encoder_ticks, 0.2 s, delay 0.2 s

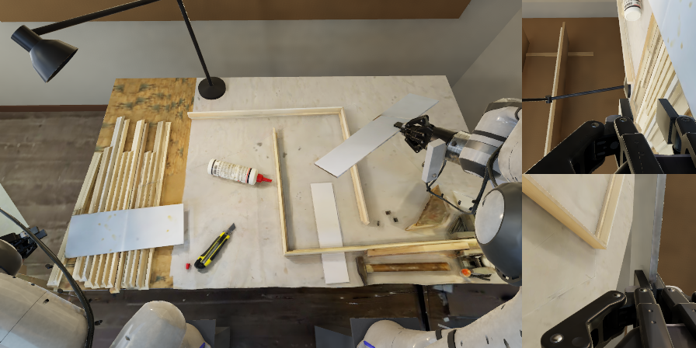R joints 17 18 -41 -129 102 120 -45, 628 -384 192, 71 55 -45, 38 24 89, 7. L joints 60 61 27 -82 -71 54 65, 313 727 112, 61 -79 -5, -2 5 -100, 29. Camera 104 66 926, 44 0 -90, -1 -100 0
2240,2253,1587,585,3210,3412,1541,7,2727,2743,2352,1117,1244,2663,2782,29

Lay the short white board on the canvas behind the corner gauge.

2136,2339,1559,664,3141,3412,1608,0,2788,2910,2317,1332,1234,2642,2737,30
